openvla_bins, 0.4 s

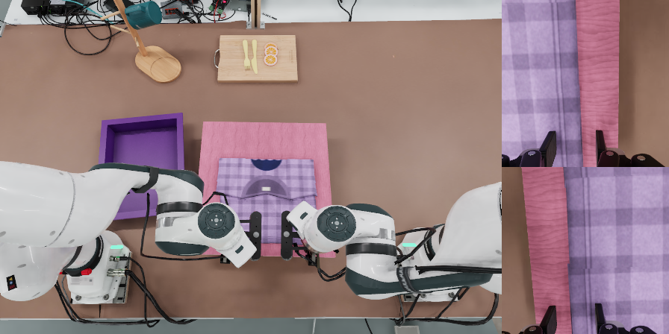R 170 229 899, 2 35 94, 4 -94 35, 38. L -67 224 903, 0 35 94, -4 94 -35, 38. Camera 1038, -1 -35 -94

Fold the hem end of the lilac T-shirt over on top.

129 127 127 128 127 126 1 128 128 128 128 128 128 0
